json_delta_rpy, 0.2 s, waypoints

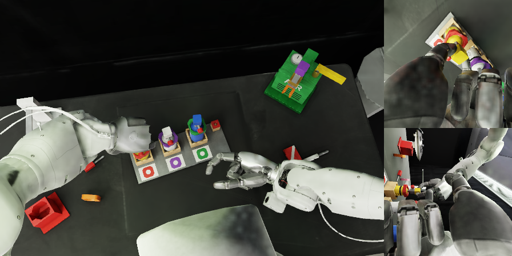R 322 -59 173, -25 97 1, -79 -20 58, 38, tips -54 -71 200, -51 -117 200, -27 -76 100, -7 -79 93, 14 -82 84. L 463 121 120, 27 2 -96, 16 -99 3, 19, tips -44 81 193, -44 109 194, -26 77 98, -6 78 94, 16 80 88. Camera 170 25 1028, 32 -6 -94, -18 -98 0

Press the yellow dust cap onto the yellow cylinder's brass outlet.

{"right": {"position": {"x": 0.2, "y": -0.4, "z": 0.2}, "rotation": {"roll": -0.1, "pitch": 0.1, "yaw": 0.1}, "grip": 0.42, "thumb": {"thumb_x": 0.2, "thumb_y": -0.4, "thumb_z": -0.1}, "index": {"index_x": 0.2, "index_y": 0.5, "index_z": -0.1}, "little": {"little_x": 0.1, "little_y": 0.1, "little_z": 0.1}}, "left": {"position": {"x": -1.0, "y": 1.0, "z": -2.3}, "rotation": {"roll": 0.3, "pitch": 0.3, "yaw": 0.4}, "grip": 0.43, "thumb": {"thumb_x": -4.3, "thumb_y": -9.1, "thumb_z": 3.2}, "index": {"index_x": -3.0, "index_y": 8.7, "index_z": 2.7}, "middle": {"middle_x": 0.0, "middle_y": -0.1, "middle_z": 0.1}, "little": {"little_x": 0.0, "little_y": -0.1, "little_z": 0.1}}}
